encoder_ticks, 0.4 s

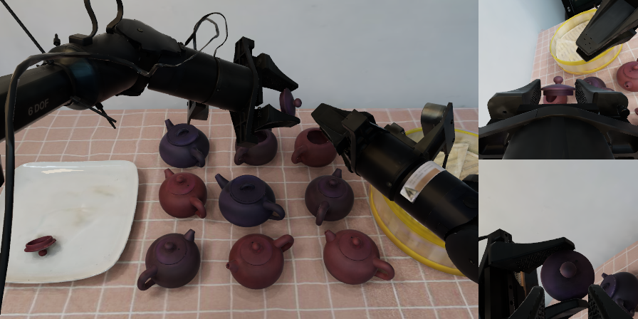R joints 25 96 -36 -9 -52 64, 395 -76 224, 84 54 -6, 23 -45 -86, 25. L joints -19 117 -94 -67 49 -60, 441 -30 212, 25 -83 -51, -90 0 -44, 45. Camera 17 33 554, 69 1 -73, 0 -100 -1
2330,3137,1634,1941,1454,2781,25,1831,3376,974,1280,2602,1368,45

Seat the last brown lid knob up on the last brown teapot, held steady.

2330,3137,1634,1941,1454,2781,24,1831,3376,968,1275,2609,1367,40
